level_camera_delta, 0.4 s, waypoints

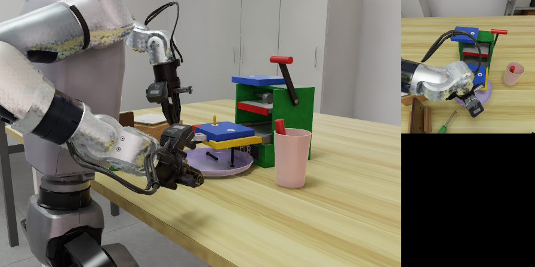R -12 225 634, 50 50 71, -81 0 58, 21. L -60 173 865, 15 99 2, 94 -14 -31, 6. Camera 291, 0 22 97, 100 0 0

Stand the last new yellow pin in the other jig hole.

R500500500500500500499 L565477524545530484494
